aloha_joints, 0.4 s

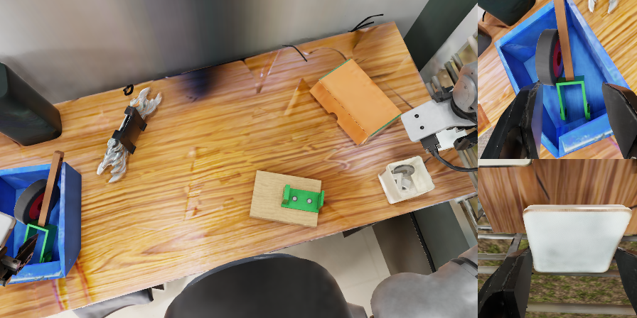R joints -59 -90 68 23 -1 -6 70, 240 -401 83, -2 -24 -97, 100 -1 -2, 63. L joints -90 126 -97 -19 -60 20 -30, 247 305 128, 61 -20 -77, -58 -78 -25, 46. Camera 87 15 698, 30 -8 -95, -27 -96 0
[-1.578, 2.200, -1.692, -0.335, -1.043, 0.349, -0.524, 0.58, -1.021, -1.566, 1.184, 0.403, -0.012, -0.105, 1.216, 0.79]

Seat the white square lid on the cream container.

[-1.578, 2.200, -1.692, -0.335, -1.043, 0.349, -0.524, 0.57, -0.999, -1.688, 1.172, 0.156, 0.082, -0.012, 1.230, 0.70]
